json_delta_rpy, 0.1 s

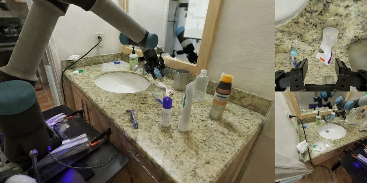R 608 -235 82, -27 -58 -77, 86 -50 8, 48. Camera -158 -519 379, 78 43 -45, 49 -87 1

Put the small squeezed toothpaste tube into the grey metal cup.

{"arm": {"position": {"x": -0.1, "y": 0.5, "z": -0.3}, "grip": 0.57}}
